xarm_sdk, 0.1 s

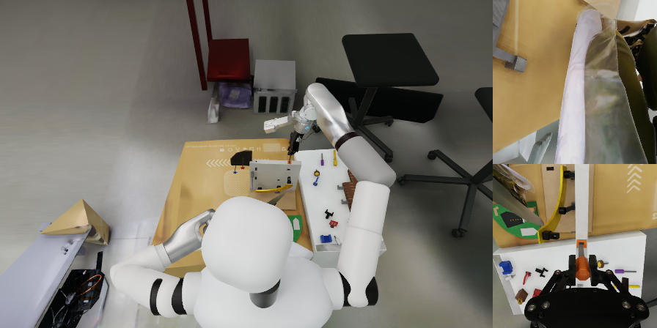R 557 -158 286, 0 18 -98, 100 -10 -1, 16. L 332 -32 51, 26 -67 -69, 16 -68 72, 70. Camera -160 33 1250, 56 -1 -83, -4 -100 -1
right.set_servo_cartesian([556.9, -157.7, 286.2, -179.2, -10.4, 84.3])
right.set_gripper_position(188)
left.set_servo_cartesian([332.0, -32.0, 50.9, 133.8, -3.8, 17.3])
left.set_gripper_position(850)

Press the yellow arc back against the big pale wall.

right.set_servo_cartesian([556.9, -157.6, 286.3, -179.2, -10.3, 84.3])
right.set_gripper_position(0)
left.set_servo_cartesian([338.4, -33.9, 52.7, 134.1, -4.0, 17.3])
